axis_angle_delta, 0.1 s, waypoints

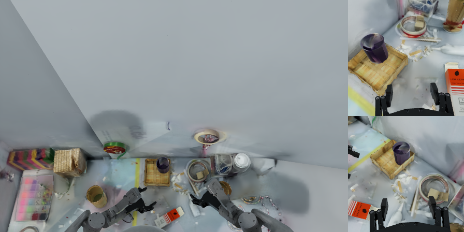R 330 -133 149, 59 59 -56, 71 -71 0, 70. L 316 78 85, 50 -67 -54, -80 -60 0, 65. Camera 71 -50 1278, 46 2 -89, 1 -100 -2

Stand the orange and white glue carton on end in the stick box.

right position: -0.1 0.0 0.0; rotation: 0.76 -0.18 0.62 0.3; gripper: 7.0
left position: -10.7 1.0 -3.0; rotation: -0.34 -0.06 -0.94 4.2; gripper: 6.4
